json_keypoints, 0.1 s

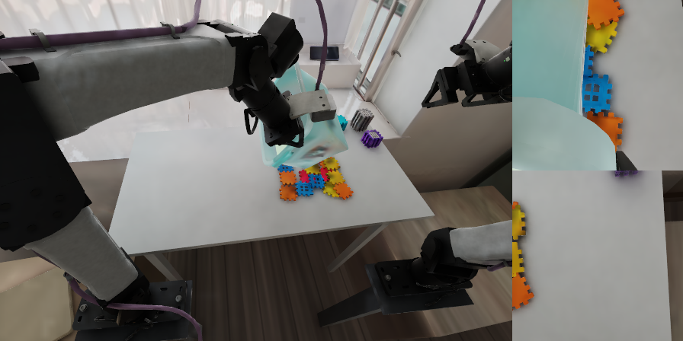R 278 -361 304, 44 0 -90, 0 -100 0, 90. L 245 -36 238, 7 -61 -79, -99 2 -10, 11. Camera -92 103 560, 62 -10 -78, -10 -99 5
{"right": {"points": [225.8, -360.8, 412.2, 278.1, -306.4, 304.0, 277.9, -416.0, 304.3]}, "left": {"points": [236.6, 36.7, 332.5, 229.7, -35.8, 235.9, 260.7, -36.3, 239.1]}}

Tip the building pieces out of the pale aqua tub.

{"right": {"points": [225.7, -360.7, 412.2, 278.1, -306.3, 304.0, 277.9, -415.9, 304.3]}, "left": {"points": [229.1, 66.5, 341.0, 229.3, 6.8, 236.4, 249.1, 6.1, 238.8]}}
